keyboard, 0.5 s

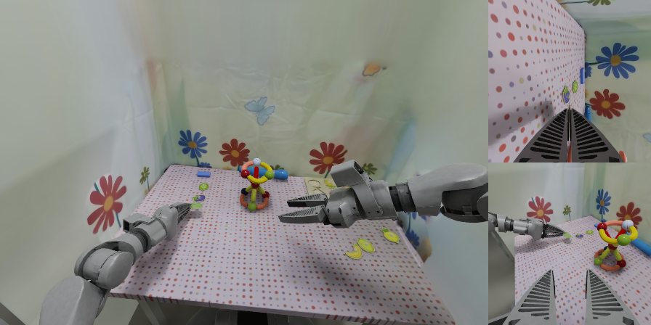R 122 404 386, -74 55 38, 51 8 86, 59. L -209 531 526, 24 39 89, 10 -92 38, 3. Base. Camera 587, 0 54 84, 100 0 0

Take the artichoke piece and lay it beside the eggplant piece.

L> a6 f19 w4 q2 x3
